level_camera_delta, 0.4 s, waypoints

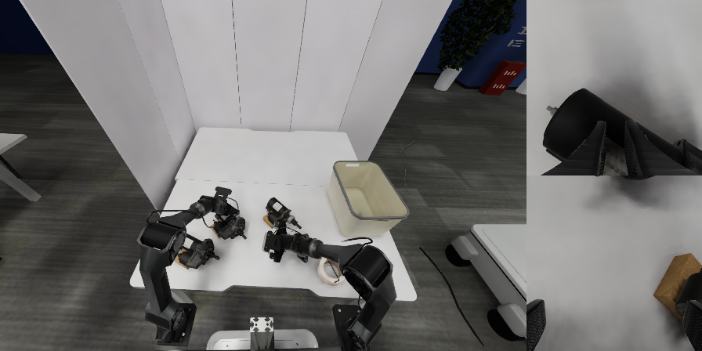R 55 837 409, -38 80 47, 19 -43 88, 99. L -162 818 551, 14 88 46, 96 0 -28, 13. Camera 913, 1 72 69, 100 -2 0

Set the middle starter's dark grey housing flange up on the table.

R452486512477530558501 L498509495496500501499
